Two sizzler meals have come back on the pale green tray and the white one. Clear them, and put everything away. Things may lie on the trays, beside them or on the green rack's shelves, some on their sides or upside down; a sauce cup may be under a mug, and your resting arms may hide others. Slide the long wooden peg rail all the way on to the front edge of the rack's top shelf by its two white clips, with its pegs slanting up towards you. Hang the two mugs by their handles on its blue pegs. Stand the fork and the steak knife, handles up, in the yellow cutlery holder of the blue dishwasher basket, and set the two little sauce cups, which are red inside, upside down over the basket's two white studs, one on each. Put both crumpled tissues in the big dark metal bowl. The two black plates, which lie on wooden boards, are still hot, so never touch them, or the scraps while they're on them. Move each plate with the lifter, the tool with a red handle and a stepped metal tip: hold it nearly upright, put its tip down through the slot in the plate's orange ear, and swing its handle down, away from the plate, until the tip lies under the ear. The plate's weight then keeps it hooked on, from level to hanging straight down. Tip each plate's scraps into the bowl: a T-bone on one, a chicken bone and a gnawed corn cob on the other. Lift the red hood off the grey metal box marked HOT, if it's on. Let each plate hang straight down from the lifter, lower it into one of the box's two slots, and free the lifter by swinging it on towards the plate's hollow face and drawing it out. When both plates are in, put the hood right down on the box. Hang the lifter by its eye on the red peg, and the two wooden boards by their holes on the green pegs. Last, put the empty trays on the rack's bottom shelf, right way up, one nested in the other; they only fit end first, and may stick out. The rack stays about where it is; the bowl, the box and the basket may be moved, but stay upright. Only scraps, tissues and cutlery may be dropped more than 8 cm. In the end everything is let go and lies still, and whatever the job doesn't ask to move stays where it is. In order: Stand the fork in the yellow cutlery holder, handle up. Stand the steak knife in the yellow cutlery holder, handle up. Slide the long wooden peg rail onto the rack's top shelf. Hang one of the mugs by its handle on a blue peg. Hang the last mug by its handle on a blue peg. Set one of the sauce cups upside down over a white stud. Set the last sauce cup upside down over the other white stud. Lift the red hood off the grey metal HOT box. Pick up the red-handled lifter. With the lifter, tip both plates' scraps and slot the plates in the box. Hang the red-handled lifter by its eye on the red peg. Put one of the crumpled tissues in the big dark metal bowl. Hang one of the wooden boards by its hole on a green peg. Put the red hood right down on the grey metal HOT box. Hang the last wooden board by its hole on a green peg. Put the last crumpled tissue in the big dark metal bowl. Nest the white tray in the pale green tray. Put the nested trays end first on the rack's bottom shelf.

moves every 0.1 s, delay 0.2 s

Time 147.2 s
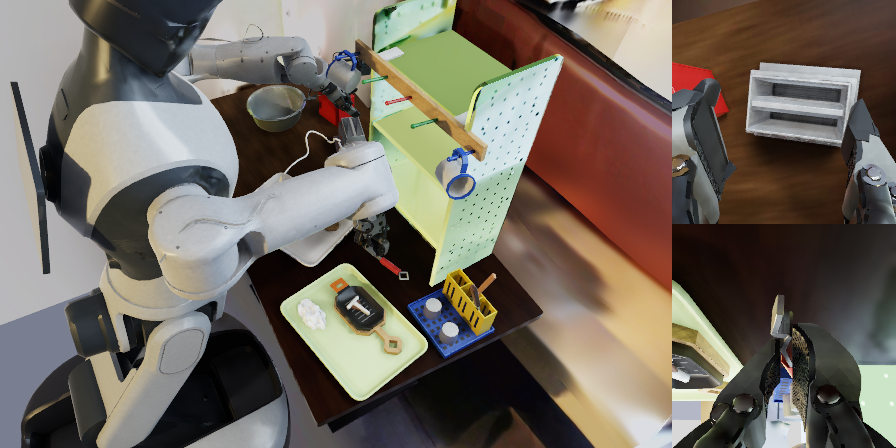C550 R527756444520594472583500556006e513647401 L516724554558576530526517405065e401674531

L502500494
L501500497
hold
hold
hold
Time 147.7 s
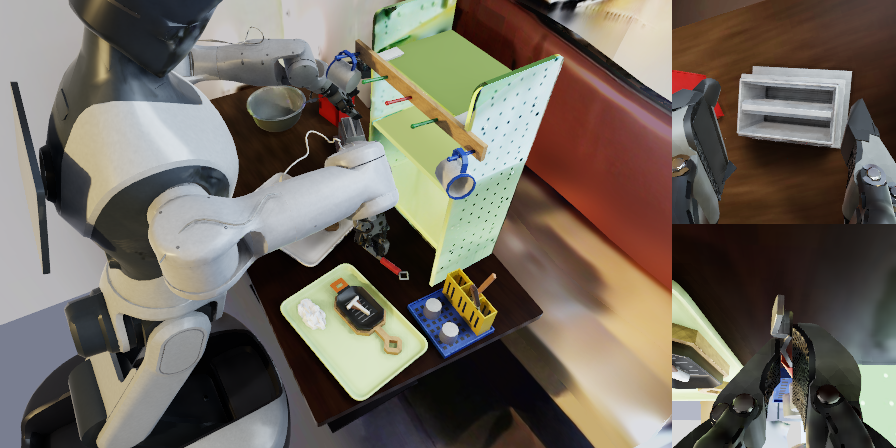C550 R527756444520594472583500556006e513647401 L517724551558576529524518405065e401674531

hold
R495488492501506501495
R491476485501512502495
R494477487501510501495
R492484484501512502495
R486488477501517504495
R486489474501519504495
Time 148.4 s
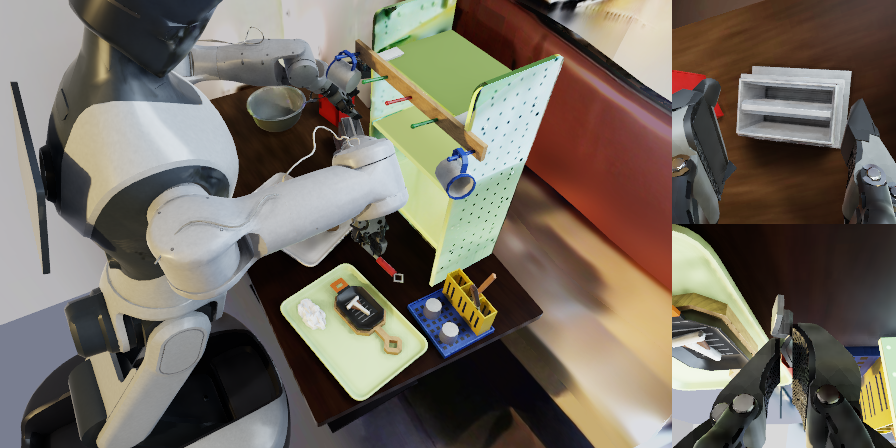C550 R524749439514594470590500544006e516641395 L517724551558576529524518405065e401674531

R486491474502519505495
R486493476502518505495
R487494477501519505495e507490475
R487494479501519506495e505491476
R491494478500519505495
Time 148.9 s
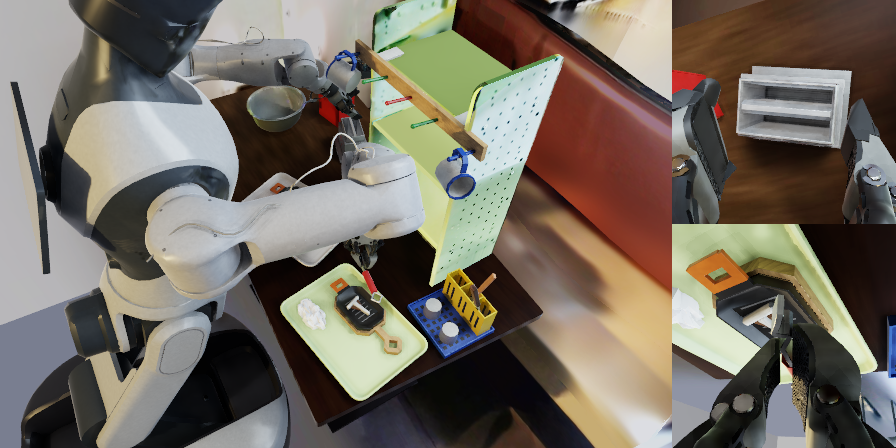C550 R516744427496596471599507511006e521637382 L517724551558576529524518405065e401674531

R491495480500519505495
R491495482500519505495
R493496485499517505495 L496499486503506500476
R495496489499516505495 L492498471506512499476
R496497492499512504495 L491500472505512500486
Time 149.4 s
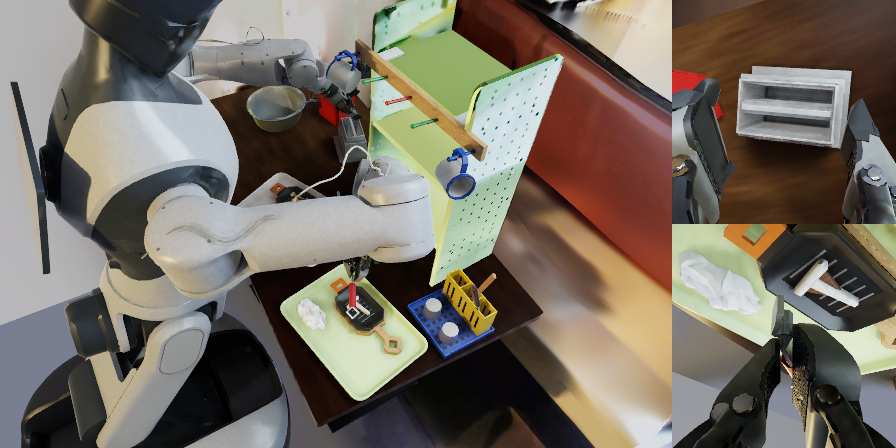C550 R511741417478594475596516478006e524635370 L517723550559575529523519405060e400674531

R496498493499512504495 L490500472505511500500
R495498493499514504495 L490497469507513499500
R496499494499512504495 L491499471505512500500
R497499495498512504495 L491499472505511500500
R498498496498514504495 L491498469507512500500
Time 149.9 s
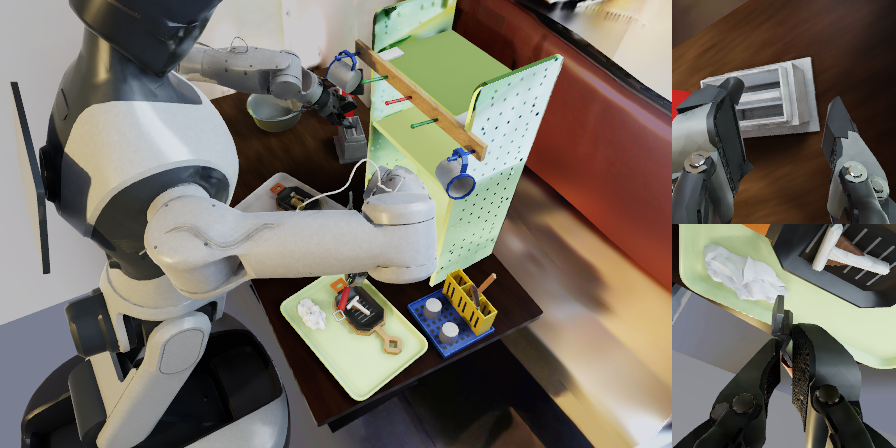C550 R509739413466592480587522455006e524636362 L513722535566572523502529404042e394672532

R499499497498512503495 L491500471505511500500
R500499498498513503495 L493499471505511500500
R500499499498515504495 L493497469507513500500e494503498
R501500498498512503495 L494497471505512500500e495504497
R501500499498512503495 L496496471504511500500
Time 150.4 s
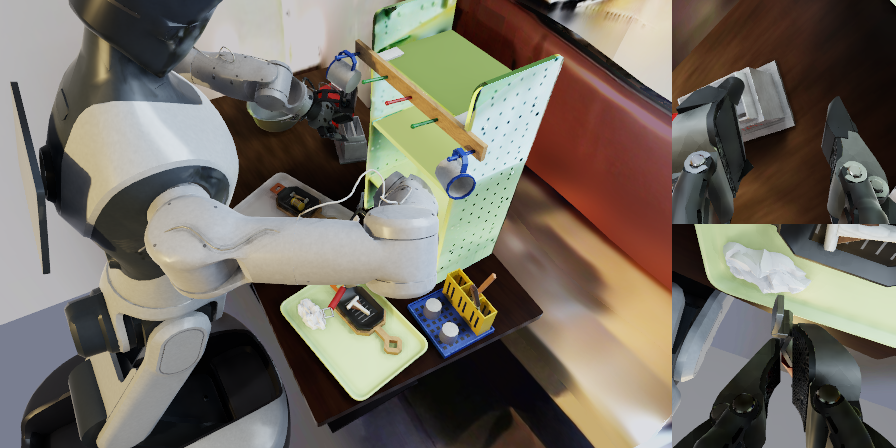C550 R508738412456589485572525436006e524637357 L510720520570569517483539410042e390671532

R501499501498514503495 L497495468506512499500
R502500501498512502495 L497496470505511499500
R502499501498512503495 L498496470505511500500
R502499502498515504495 L500494467507513499500
R503500501499513503495 L500495469505511499500
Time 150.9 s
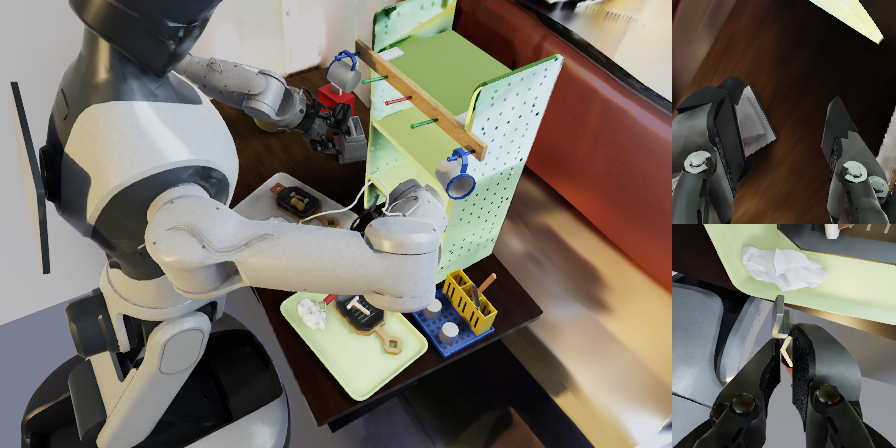C550 R508737412449586492555525420006e524639353 L508718505573567509466548419042e390672532

R502500501499512504495 L500495470505511500500
R502498502498514505495 L501493467506513500500
R503499502499512504495 L501493470505511499500e509509495
R503499502499512504495 L501494470505511499500e509510494
R503498503498514506495 L501494466506513499500
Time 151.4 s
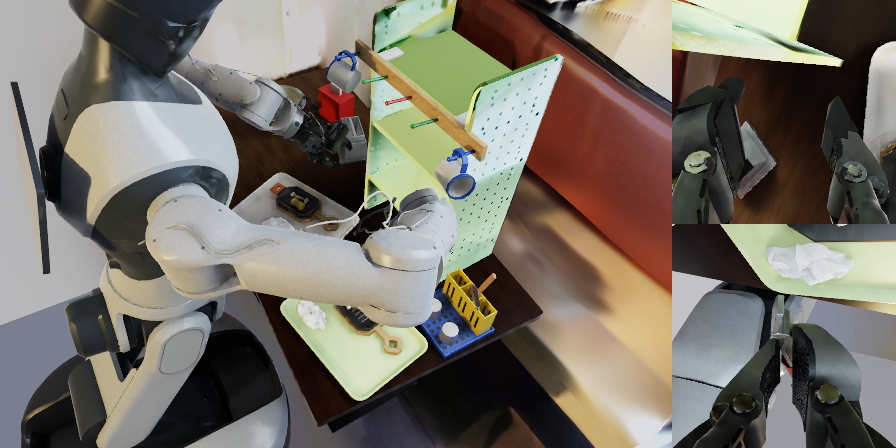C550 R509735413442582503533526409006e523641349 L508715489575566500451557434042e394674531

R503499502499512505495 L501494472505511499500
R503499502499512506495 L499494472506511499500
R503497503498515508495 L498493468508514499500
R503499502498511505495 L499494474505511500500
R503499502498511506495 L499494476505511499500
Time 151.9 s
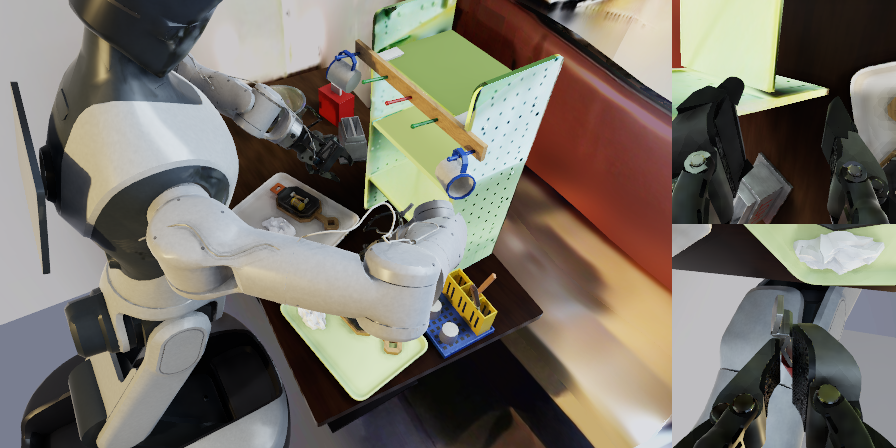C550 R510733414436575515509526404006e522643345 L508713474575565492439564453042e400677529

R502496505498514510495 L497493470508515499500
R503498502499509507495 L497495478505510499500e509506495
R503498502498509508495 L497494479505510499500e509506494
R503495505497513511495 L494494473508514500500
R504496506496514512495 L493491468508516499500
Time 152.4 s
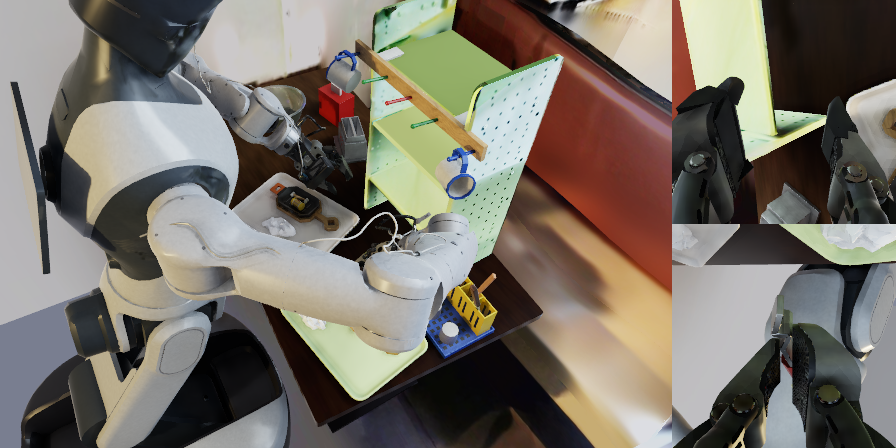C550 R511731416430567525487523403006e521646343 L507710461573566483432569473042e406678527

R504496506496514513495e501501505 L493492469509516498500
R504496506495514513495e502500506 L491493471509517498500
R505497504494513512495 L490492471509517499500
R505495505495513512495 L492494473509516499500
R503497504495512511495 L494495474508515499500
